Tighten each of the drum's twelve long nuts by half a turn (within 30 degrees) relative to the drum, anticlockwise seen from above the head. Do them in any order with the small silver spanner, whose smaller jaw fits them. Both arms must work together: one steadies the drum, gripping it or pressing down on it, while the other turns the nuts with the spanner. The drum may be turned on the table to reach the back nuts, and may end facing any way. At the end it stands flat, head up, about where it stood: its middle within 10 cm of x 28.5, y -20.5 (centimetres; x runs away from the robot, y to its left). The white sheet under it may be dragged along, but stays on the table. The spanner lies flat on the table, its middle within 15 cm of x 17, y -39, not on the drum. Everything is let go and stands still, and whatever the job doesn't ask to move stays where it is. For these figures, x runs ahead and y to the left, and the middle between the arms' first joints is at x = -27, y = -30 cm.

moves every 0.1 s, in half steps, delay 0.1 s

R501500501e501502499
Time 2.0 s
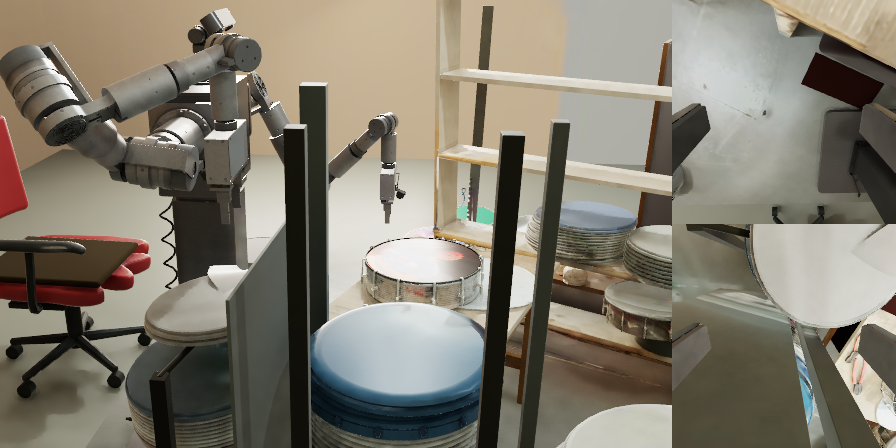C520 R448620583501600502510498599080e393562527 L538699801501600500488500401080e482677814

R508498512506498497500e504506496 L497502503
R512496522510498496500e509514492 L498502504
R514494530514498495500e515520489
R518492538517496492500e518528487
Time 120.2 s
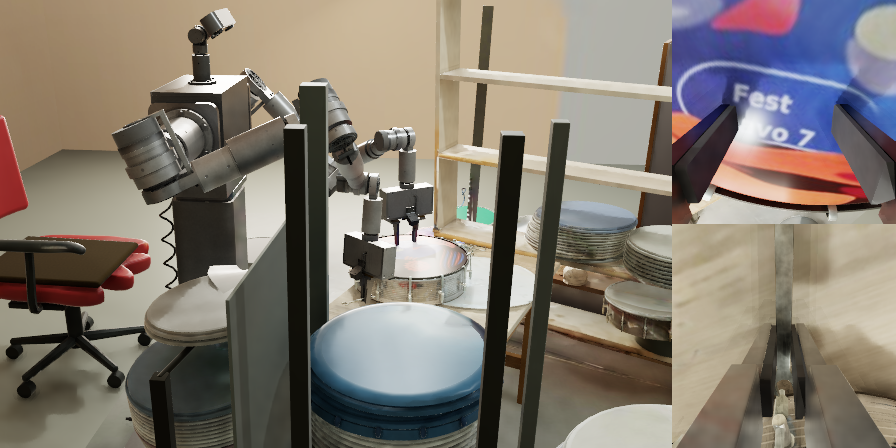C520 R517714681494599491436503576006e498590628 L548698744501600499409501459050e504654803

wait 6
R503500503500512500500
R507500505501522499500
R505500509501526499500
R502500511500530500500
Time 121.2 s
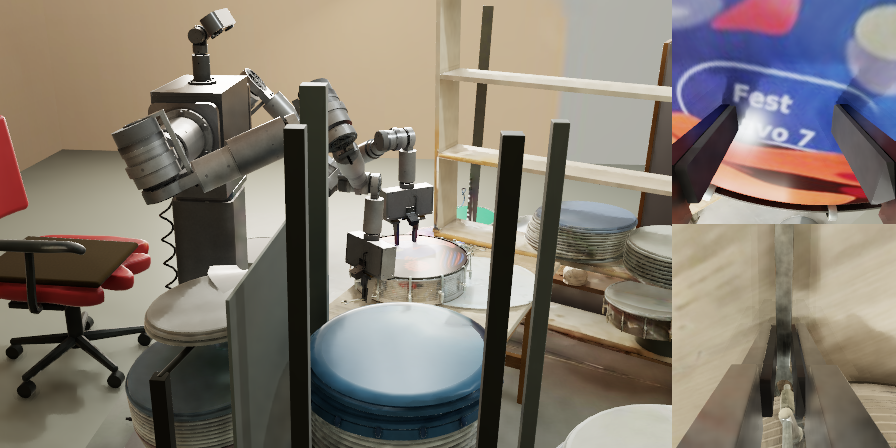C520 R517714682493599493444502583006e498590628 L548698744501600499409501459050e504654803

R504500513500530500500
R506500513500528500500
R509500510500520500500
R510500508500514500500
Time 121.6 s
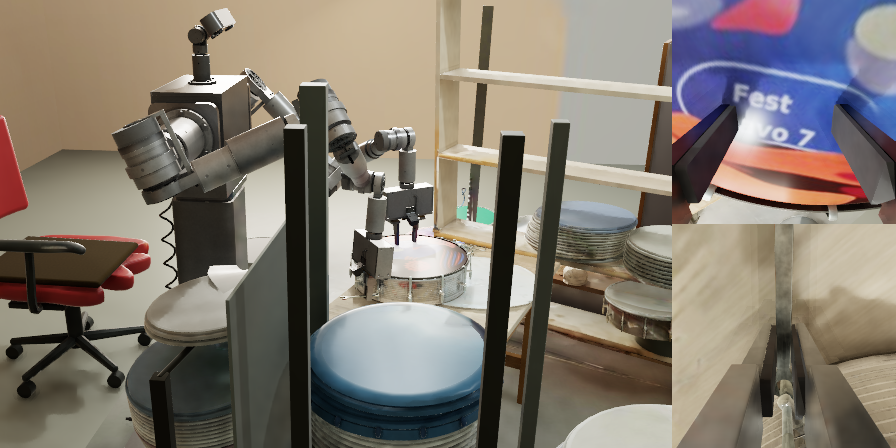C520 R518714685492600495463502593006e498590629 L548698744501600499409501459050e504654803

R506500503500506500500
hold
hold
hold
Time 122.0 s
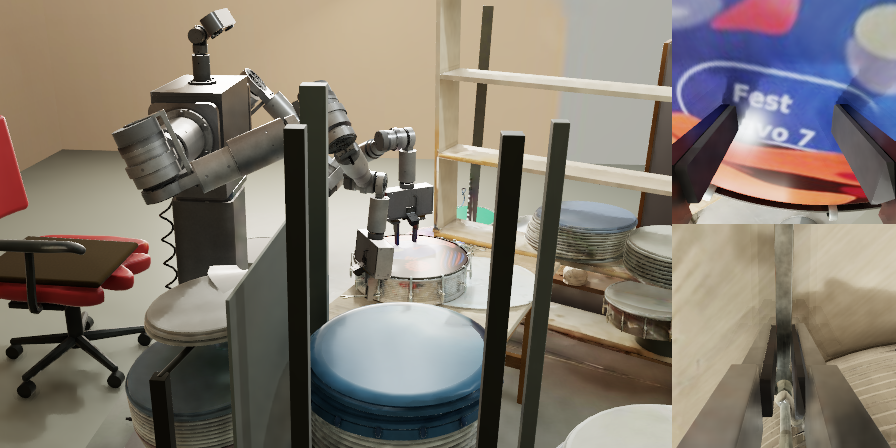C520 R519714685491599495468502595006e498591630 L548698744501600499409501459050e504654803

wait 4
R500502494500480500500
R500500492499460499500
R506500486499430499500
R512500481499404501500
R516500485500400503500
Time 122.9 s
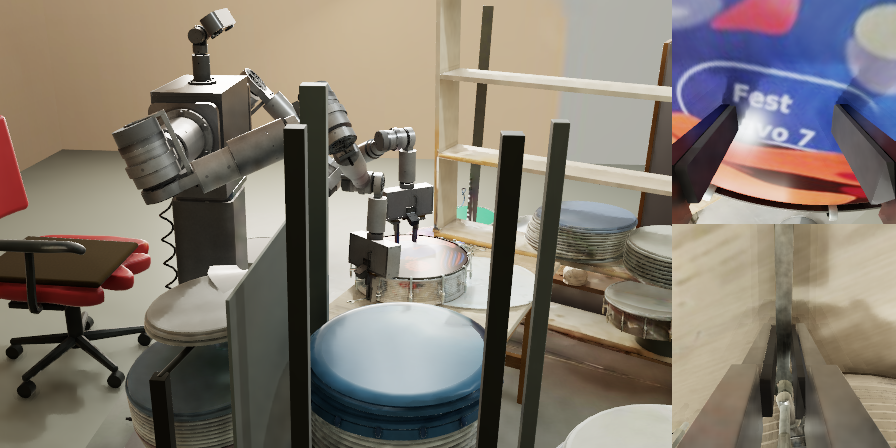C520 R521714682495599491430503572006e498591630 L548698744501600499409501459050e504654803

R519500488501400501500e499490499
R515502492500426500500e497486503
R513500494499450499500
R503500494500480500500
